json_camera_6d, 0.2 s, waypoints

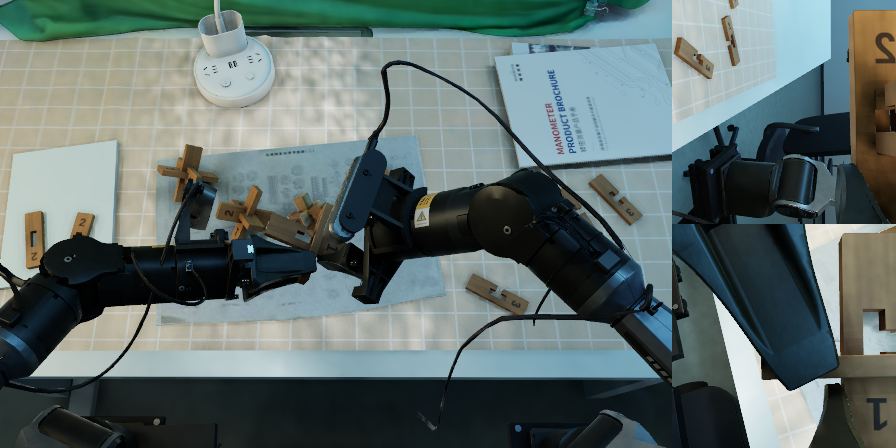R 1 18 642, -66 14 74, 29 -86 42, 44. L -39 44 630, 95 -3 31, 29 -33 -90, 25. Camera 855, 0 -38 -92
{"right": {"position": [0.001, 0.018, 0.642], "rotation": [-0.691, -0.498, -0.524, 0.295, -0.856, 0.424], "gripper": 0.044}, "left": {"position": [-0.039, 0.044, 0.630], "rotation": [-0.132, -0.943, 0.306, 0.285, -0.332, -0.899], "gripper": 0.025}}

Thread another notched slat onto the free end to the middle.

{"right": {"position": [0.028, 0.025, 0.634], "rotation": [-0.694, -0.491, -0.526, 0.286, -0.859, 0.425], "gripper": 0.044}, "left": {"position": [-0.040, 0.041, 0.630], "rotation": [-0.146, -0.942, 0.303, 0.287, -0.334, -0.898], "gripper": 0.000}}
